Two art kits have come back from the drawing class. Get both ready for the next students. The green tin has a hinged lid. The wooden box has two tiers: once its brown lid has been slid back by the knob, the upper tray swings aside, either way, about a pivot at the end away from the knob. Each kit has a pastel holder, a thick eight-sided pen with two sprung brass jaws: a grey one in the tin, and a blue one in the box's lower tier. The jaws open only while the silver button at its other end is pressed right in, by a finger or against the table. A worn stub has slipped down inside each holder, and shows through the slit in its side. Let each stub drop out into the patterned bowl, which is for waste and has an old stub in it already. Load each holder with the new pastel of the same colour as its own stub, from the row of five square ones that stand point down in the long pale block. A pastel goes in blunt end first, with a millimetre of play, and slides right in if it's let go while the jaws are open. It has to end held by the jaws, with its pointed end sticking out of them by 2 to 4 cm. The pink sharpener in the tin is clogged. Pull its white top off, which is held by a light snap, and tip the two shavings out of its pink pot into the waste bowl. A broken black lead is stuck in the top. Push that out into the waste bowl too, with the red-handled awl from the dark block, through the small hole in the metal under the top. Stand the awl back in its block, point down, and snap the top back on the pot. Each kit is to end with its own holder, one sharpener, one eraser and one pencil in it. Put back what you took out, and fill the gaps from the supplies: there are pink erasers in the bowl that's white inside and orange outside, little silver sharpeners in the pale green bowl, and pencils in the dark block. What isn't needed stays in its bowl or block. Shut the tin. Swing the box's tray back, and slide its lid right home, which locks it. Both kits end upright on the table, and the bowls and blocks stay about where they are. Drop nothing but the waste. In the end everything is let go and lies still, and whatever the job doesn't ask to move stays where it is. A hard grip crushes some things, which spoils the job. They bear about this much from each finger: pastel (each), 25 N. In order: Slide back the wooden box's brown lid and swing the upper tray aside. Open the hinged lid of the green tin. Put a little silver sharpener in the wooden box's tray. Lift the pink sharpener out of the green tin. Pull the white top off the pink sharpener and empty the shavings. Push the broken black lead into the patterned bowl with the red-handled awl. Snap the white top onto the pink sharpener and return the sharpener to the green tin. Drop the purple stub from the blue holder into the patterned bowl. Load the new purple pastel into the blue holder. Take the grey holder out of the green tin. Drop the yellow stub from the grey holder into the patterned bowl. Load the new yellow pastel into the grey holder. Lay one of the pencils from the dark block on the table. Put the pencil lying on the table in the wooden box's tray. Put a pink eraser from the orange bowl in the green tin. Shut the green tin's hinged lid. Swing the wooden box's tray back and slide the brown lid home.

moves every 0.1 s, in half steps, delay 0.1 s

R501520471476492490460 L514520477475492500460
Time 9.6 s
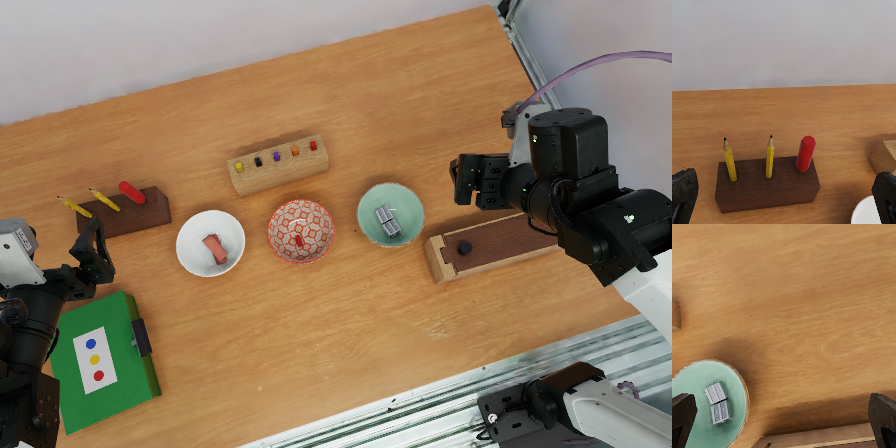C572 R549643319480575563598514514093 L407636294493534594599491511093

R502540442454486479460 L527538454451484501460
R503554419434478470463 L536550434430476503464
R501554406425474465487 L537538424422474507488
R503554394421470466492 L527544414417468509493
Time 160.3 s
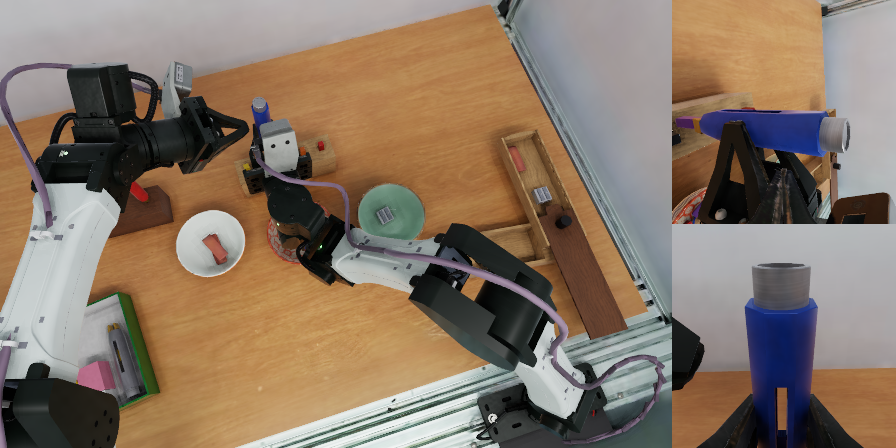C572 R466651340466500594594504534024 L465640333573550547554416505000

R499520497498498493490 L500426519534504498500
R500516500497500495490 L506442514526504498500
R500514500 L505466510517502499500
R499514502 L503488509509502499500
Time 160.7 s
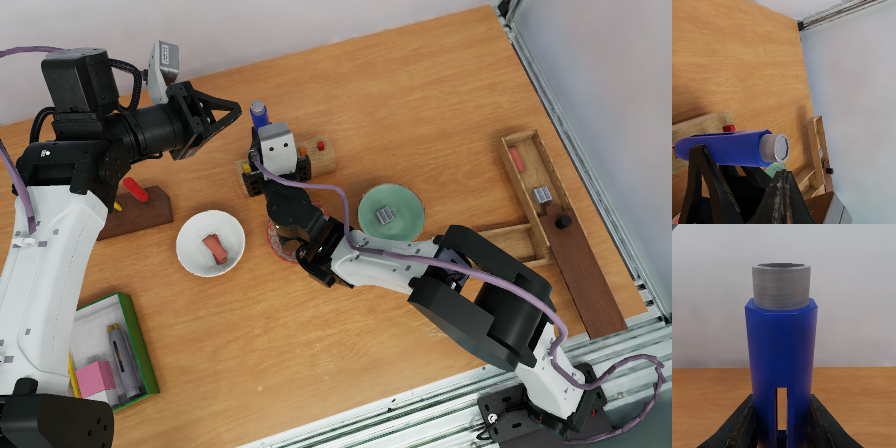C572 R466651339465500594594503535024 L464630335574543552554416494000

R499514502 L502502507
R499512502 L501506504
R500512500 L501510503
R500512500 L499512502
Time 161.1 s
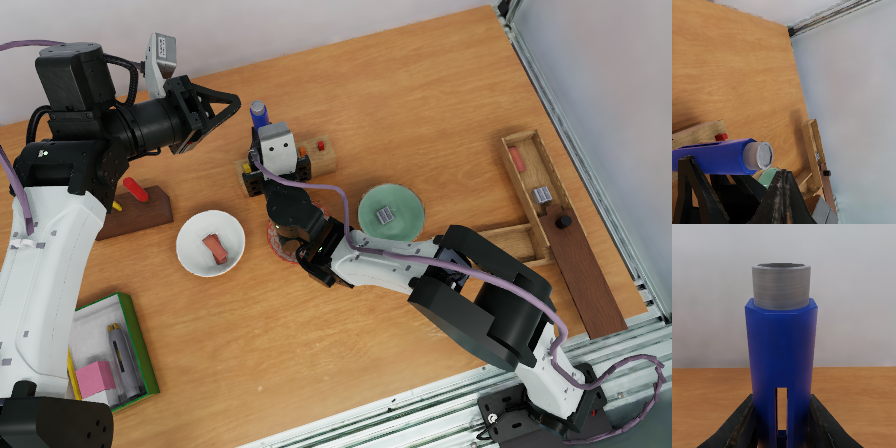C572 R466651339465500594594503535024 L464628336574541553553416490000

R499512502 L499512502
R499512502 L499512502
R500512500 L499512502
R500510500 L499512502
R500510500 L499512502
R500508500 L499512502
R500506500 L499512502
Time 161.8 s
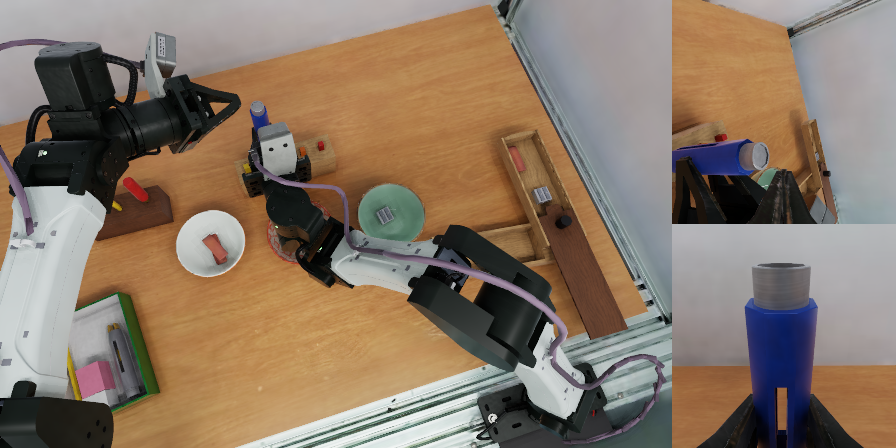C572 R466652339465501594594502535024 L464628336574540553553416489000

R502502501 L500514500
L500514500
L500514500
L500512500
L500510500
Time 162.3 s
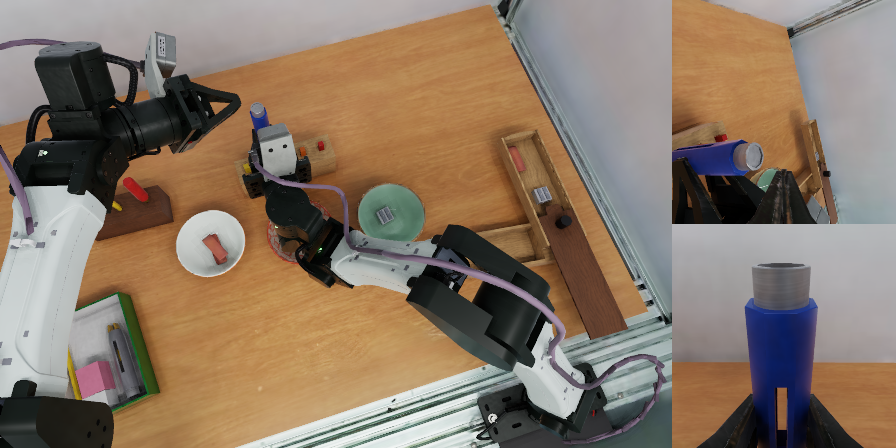C572 R466653339465502594594502535024 L464628336574540553553416490000

L500508500
L501504498
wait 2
R502488501 L475484479
R500478500 L448466458
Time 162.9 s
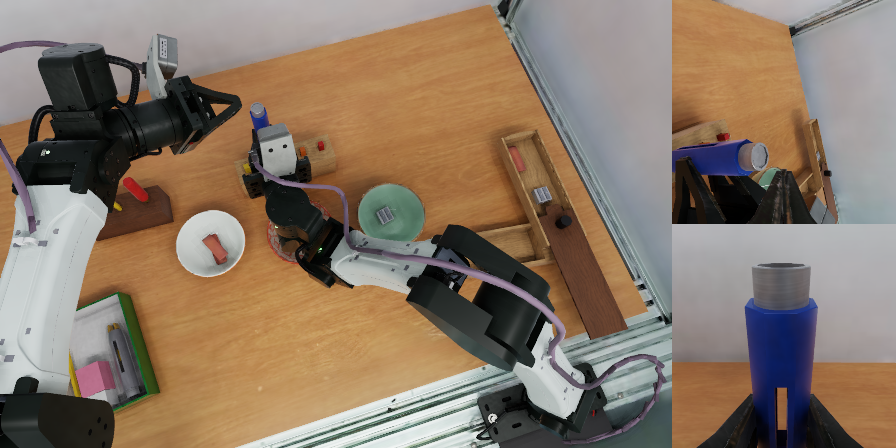C572 R466653339465502594594502535024 L464629336574541553553416491000

R502456501 L425476426491498508500
R504434499 L412480394486496517500
R546428481489484482490 L418498362479498527500
R590422462479470466490 L428516345474498536500
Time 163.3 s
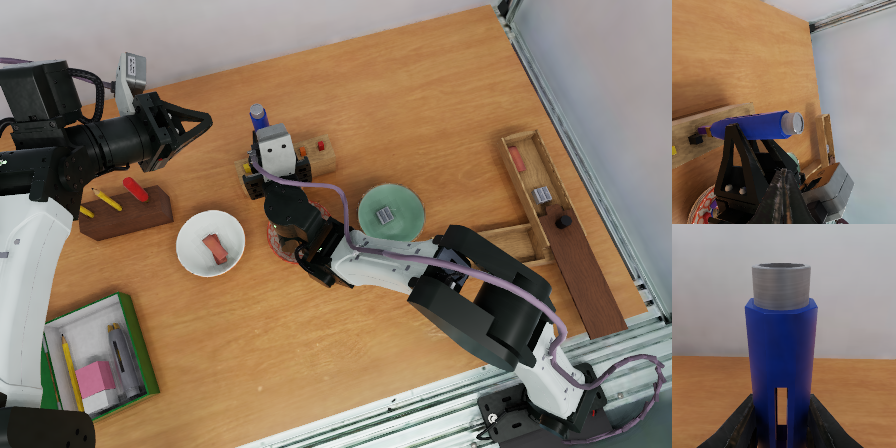C572 R466654339464505593593499536024 L452631328571548552556417500000

R627426444473456454490 L428546338465498543500
R635424447472450451490 L422568336460496546500
R628448442469444446490 L417578339457494549500
R622488428463438438490 L414580336455494549500
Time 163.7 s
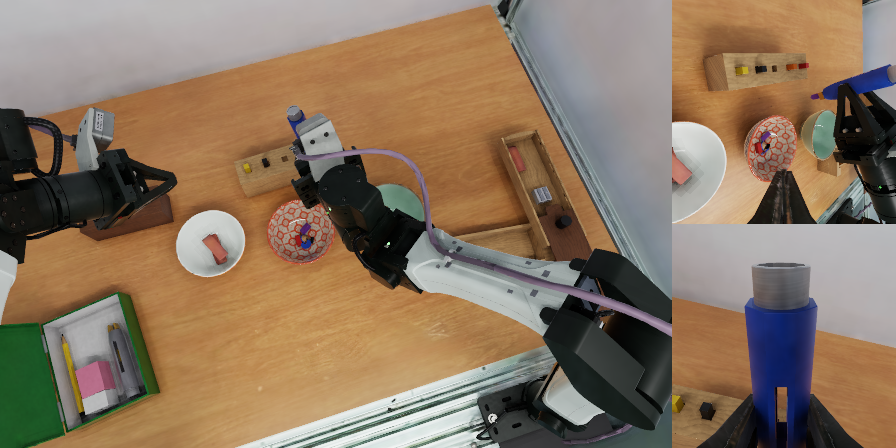C572 R487647332454529584584485551024 L441637306560567544569429514000

R623520418459436430490 L414574336456496551500
R626534408456434427490 L413570338456496551500
R631538406456434429490 L413570338456496551537
R631528406457432432490 L413572338454496550537
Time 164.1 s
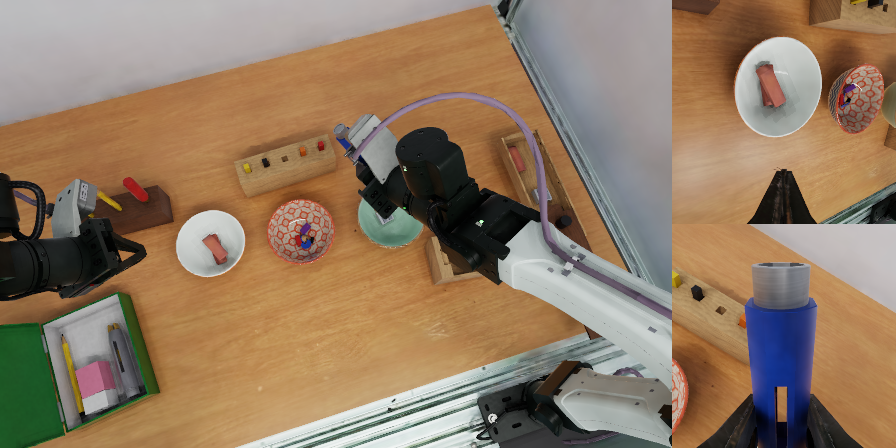C572 R509650323451562562562474574024 L429649284543586529581450531004

R630514409459430437490 L410572337454496550528
R631506412461430437490 L406572335452496550500
R632510410461430439490 L425562369464498541500
R632516410461430437490 L445554403473500531500
